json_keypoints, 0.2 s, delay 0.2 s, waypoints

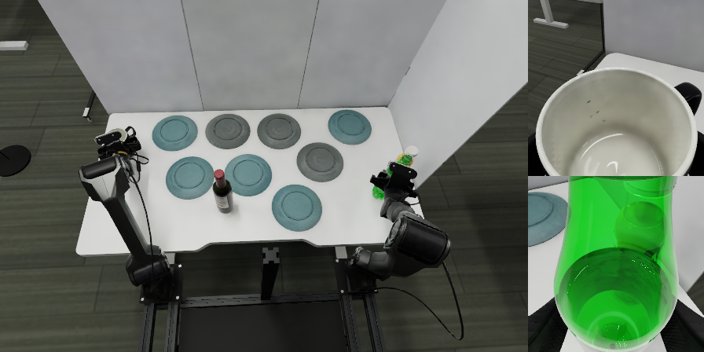R 290 -446 137, 78 -35 -51, -42 -91 -1, 60. L 495 523 64, 82 36 -44, 40 -92 0, 89. Camera -197 16 1032, 49 -3 -87, -3 -100 2
{"right": {"points": [196.2, -403.7, 198.8, 306.7, -409.8, 137.5, 273.3, -482.6, 136.8]}, "left": {"points": [396.5, 479.2, 116.5, 517.1, 472.9, 63.7, 473.6, 572.3, 64.2]}}

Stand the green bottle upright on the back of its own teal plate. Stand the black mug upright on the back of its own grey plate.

{"right": {"points": [193.0, -380.8, 247.0, 301.8, -386.3, 187.3, 279.9, -446.1, 187.0]}, "left": {"points": [395.6, 479.7, 145.1, 513.5, 480.7, 94.2, 477.2, 564.5, 93.8]}}
